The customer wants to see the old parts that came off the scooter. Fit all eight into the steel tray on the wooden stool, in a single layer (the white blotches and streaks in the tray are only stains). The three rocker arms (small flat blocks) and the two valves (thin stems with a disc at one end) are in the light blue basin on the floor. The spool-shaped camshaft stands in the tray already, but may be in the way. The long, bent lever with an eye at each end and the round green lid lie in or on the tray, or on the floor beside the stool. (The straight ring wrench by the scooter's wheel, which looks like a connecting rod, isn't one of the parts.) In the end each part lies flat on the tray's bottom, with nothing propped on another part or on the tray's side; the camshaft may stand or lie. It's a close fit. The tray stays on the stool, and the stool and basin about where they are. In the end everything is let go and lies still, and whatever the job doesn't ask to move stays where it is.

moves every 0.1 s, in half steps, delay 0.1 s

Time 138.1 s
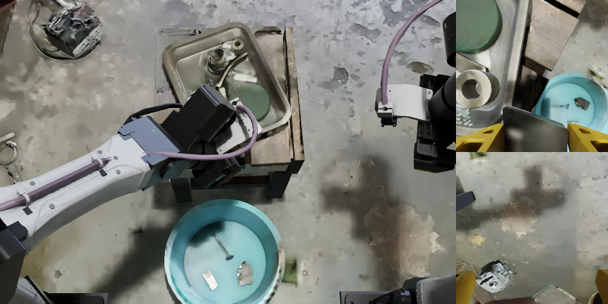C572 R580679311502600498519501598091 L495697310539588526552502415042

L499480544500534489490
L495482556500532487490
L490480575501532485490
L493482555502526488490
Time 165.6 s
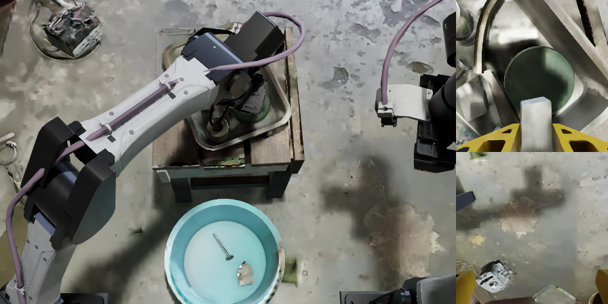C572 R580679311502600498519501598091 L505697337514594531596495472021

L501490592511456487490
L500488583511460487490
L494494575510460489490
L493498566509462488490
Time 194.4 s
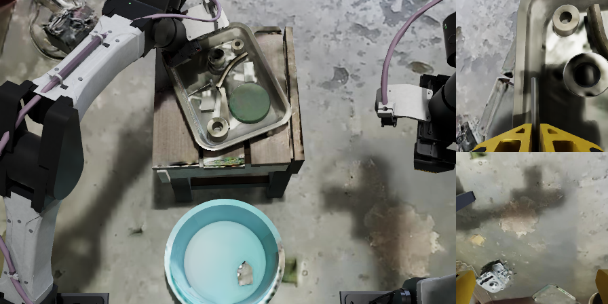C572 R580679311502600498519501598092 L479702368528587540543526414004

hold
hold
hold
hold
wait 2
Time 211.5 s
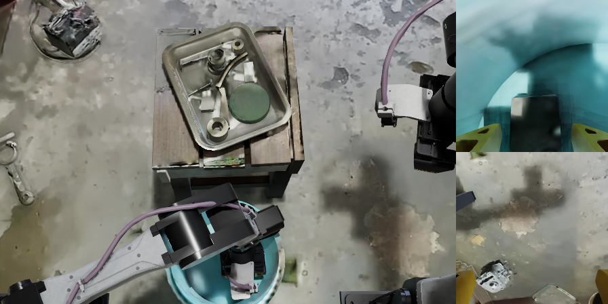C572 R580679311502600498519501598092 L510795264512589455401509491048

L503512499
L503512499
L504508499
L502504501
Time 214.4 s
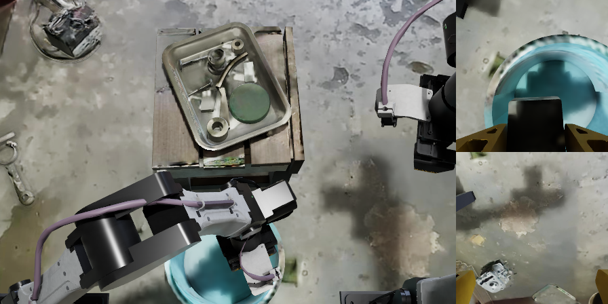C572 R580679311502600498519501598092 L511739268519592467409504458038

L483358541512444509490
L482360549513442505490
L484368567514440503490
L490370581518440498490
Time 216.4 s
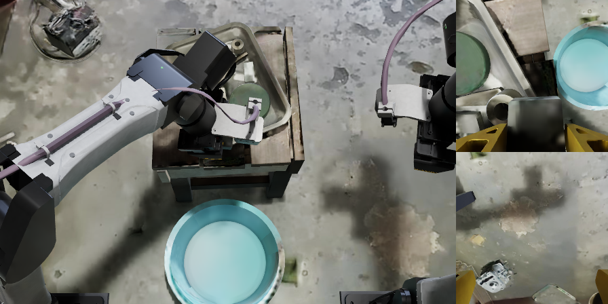C572 R580679311502600498519501598092 L494694318534594505491508401038

L473488575506476496490
L473488573505476493490
L473488580505474493490
L471488592503472491490
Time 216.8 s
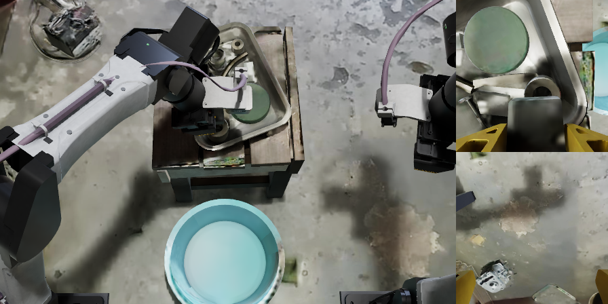C572 R580679311502600498519501598092 L489694329535593510504509401038

L473490573505476493490
L474490571503476492490
L473488575503474491490
L470486589504472489490
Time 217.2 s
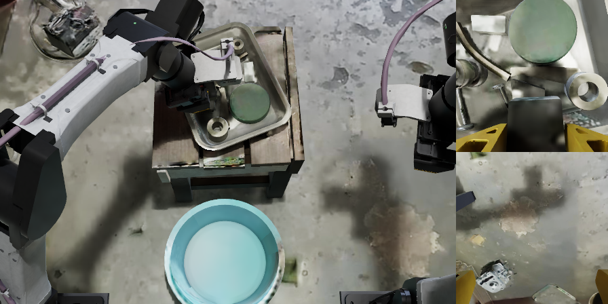C572 R580679311502600498519501598092 L486695340537592515517509402038

L471488568503478492490
L475492563503478492490
L481494557501478492490
L481496557502478490490
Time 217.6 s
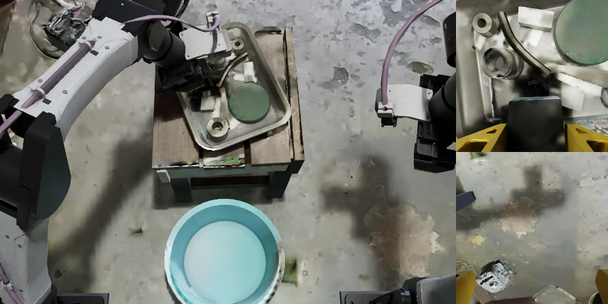C572 R580679311502600498519501598092 L482695351538590520529509405038

L480496548503482492490
L484502532503488497490
L491504524504492499490
L495508519504494501490
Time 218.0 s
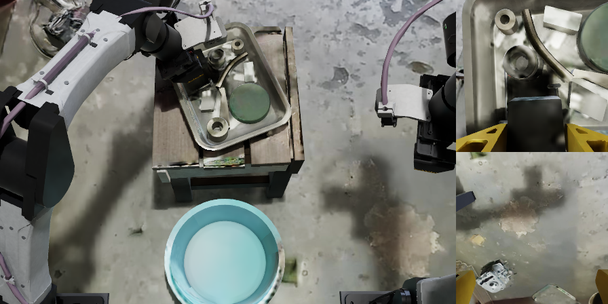C572 R580679311502600498519501598092 L481698356539589522536507407038

L494510517504494501490
L494510517504494501490
L491504514503496503490
L490510509502496505490
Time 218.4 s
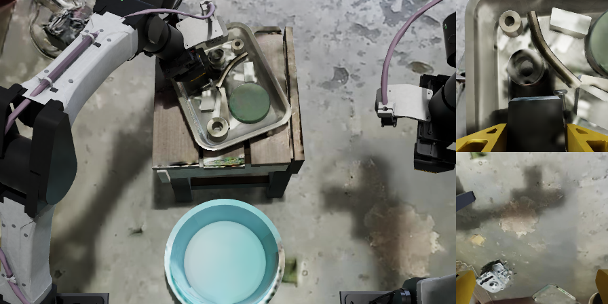C572 R580679311502600498519501598092 L481700357540589523538507408038

L491512507502496505490
L491510507502496505490
L489510507502496505490
L488510504502496505490
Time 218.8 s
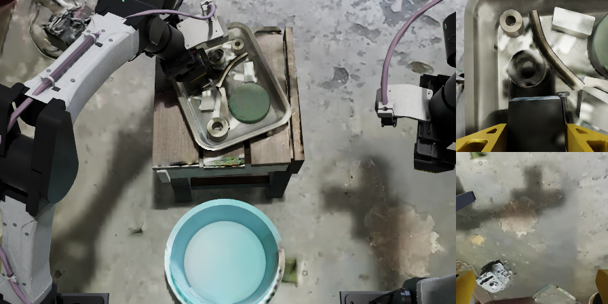C572 R580679311502600498519501598092 L482701358540589524538507408038

L488508504502496505490
L487510502500496506490
L485510499500498506490
L485510499500498506490
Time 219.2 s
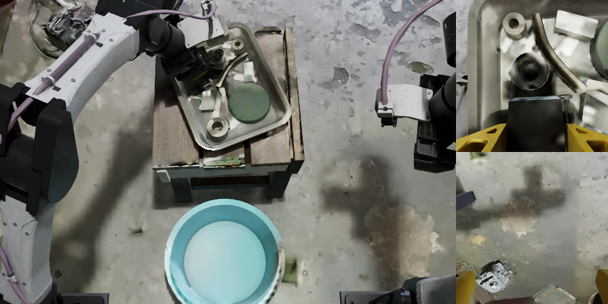C572 R580679311502600498519501598092 L482701359540588525539508408038

L485510499500498506490
L485510499500498506490
L485510499500498506490
L485510499500498506490
L488510498500498506490
L488508498
L492504499
L494502500
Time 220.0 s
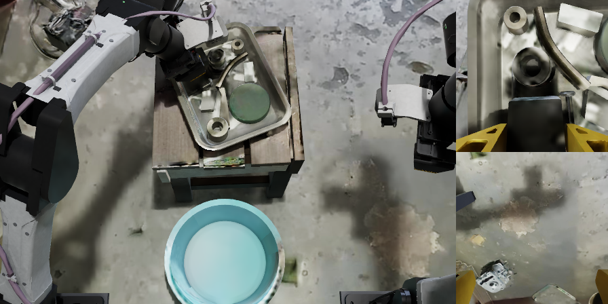C572 R580679311502600498519501598092 L481701359538589525539509408038

L494502498
L494502498
L494502498
L494502498
L494502498
L496502499
hold
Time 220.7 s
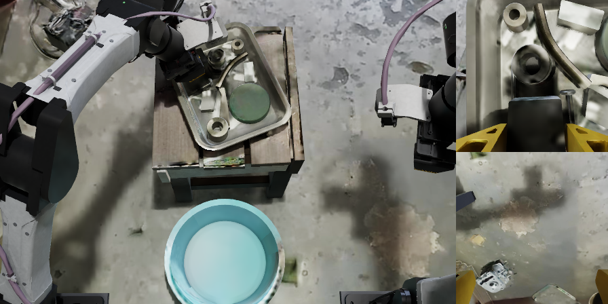C572 R580679311502600498519501598092 L481702359538589525539509408038

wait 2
L503506499
L504514499500504500490
L504520499
L504524501500506500490
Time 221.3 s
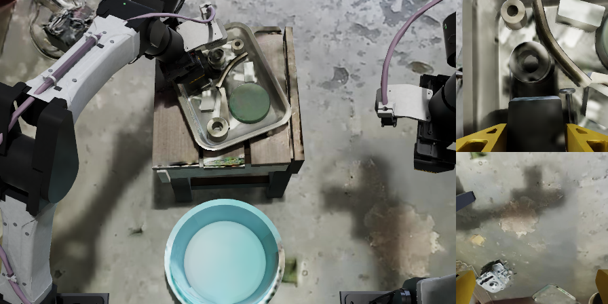C572 R580679311502600498519501598092 L480703358537589525539509408038

L503524499
L503524499
L503522499
L504522499
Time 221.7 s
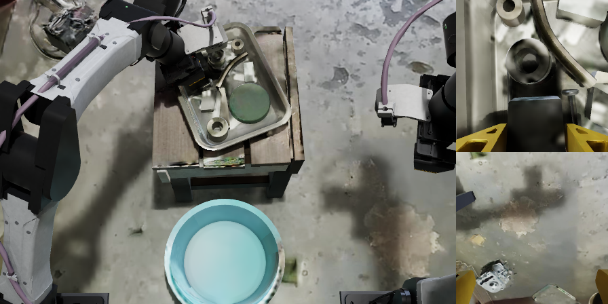C572 R580679311502600498519501598092 L480705359537590524538509408038

L503524499
L503524499
L503520499
L503514499
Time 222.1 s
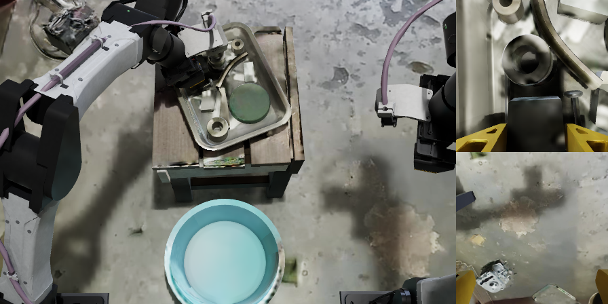C572 R580679311502600498519501598092 L480708359537590524537509408038

L503508499
L504506499
L504506499
L504506499
L504506499
L504506499
L503506499
L504506499
L503506499
L503504499
L503504499
L503504499
L503504499
L503504499
L503504499
L503504499
L503504499
L503504499
L503504499
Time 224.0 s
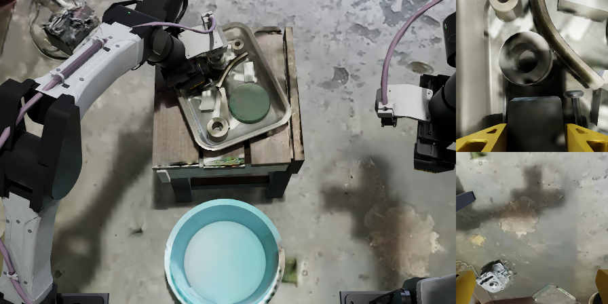C572 R580679311502600498519501598092 L480709358537590524537509408038

L503504499
L503502499
hold
hold
hold
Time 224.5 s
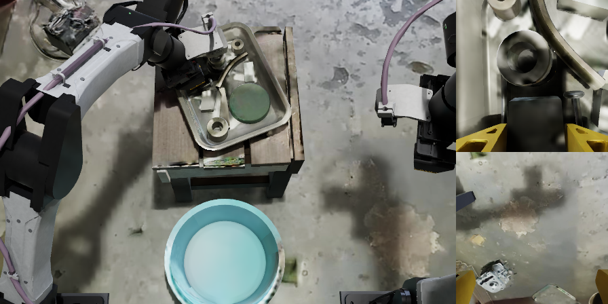C572 R580679311502600498519501598092 L480710358537590524537509408038

hold
L504504499
L506508500
L504514499
L503518497
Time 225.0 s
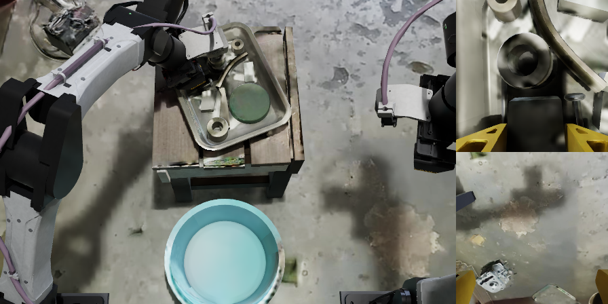C572 R580679311502600498519501598092 L481710359538589524537509408038

L504516495
L504514495
L503514497
L505510498
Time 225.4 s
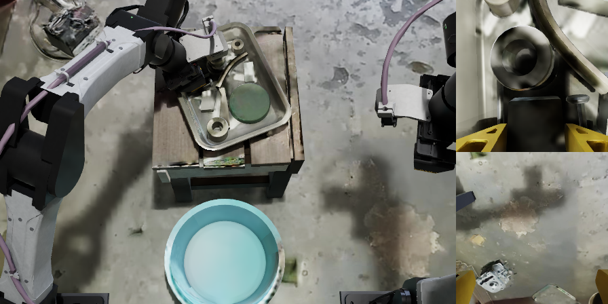C572 R580679311502600498519501598092 L481713359538589524537509407038

L503508497
L503504497
L503502497
L503500497
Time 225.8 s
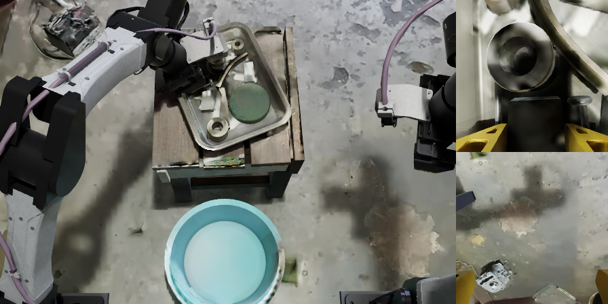C572 R580679311502600498519501598092 L481714359538590524537509407038

L503500497
L505500498
L503500497
L503500497
L503500497
L505500498
L505498498
L505498498
L505498498
L505498498
L505498498
L505498498
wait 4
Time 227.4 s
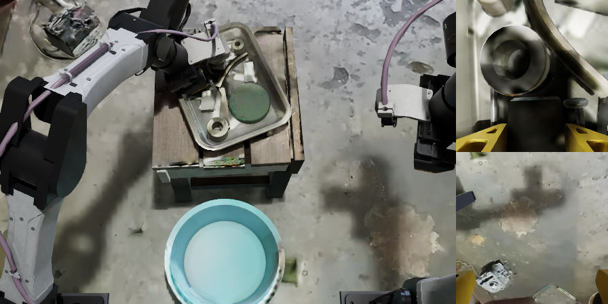C572 R580679311502600498519501598092 L481714358538590523536509407038

hold
L497498501500500500514
L497500501500500500507
L499498502502500501505
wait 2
